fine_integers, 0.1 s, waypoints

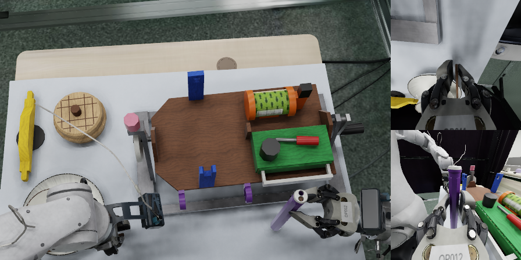R 296 -126 209, 18 96 21, 98 -19 0, 23. L 295 212 33, 3 -18 -98, -99 -15 0, 10. Camera 129 62 1014, 37 -3 -93, -7 -100 0
29560,-12580,20908,-11765,-9738,-14532,2330,29480,21196,3291,22844,-19732,2057,1016

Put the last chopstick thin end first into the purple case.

29480,-12580,21033,-11731,-9743,-14513,0,29413,21172,3366,22824,-19746,2024,0
